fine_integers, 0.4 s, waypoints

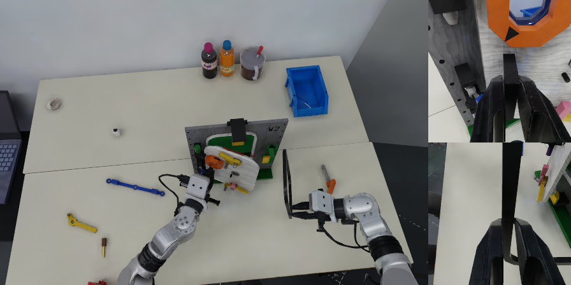R 271 -181 180, 13 86 -49, 99 -15 0, 10. L 402 26 169, 86 -43 -26, -45 -89 -1, 10. Camera 79 22 1017, 44 -2 -90, -8 -100 -2
27085,-18120,17979,-17126,-14693,-10047,972,40160,2580,16902,22319,-5401,17198,1006

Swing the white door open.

27070,-18146,17962,-17126,-14734,-10004,0,39462,3888,16807,20093,-8408,15473,0
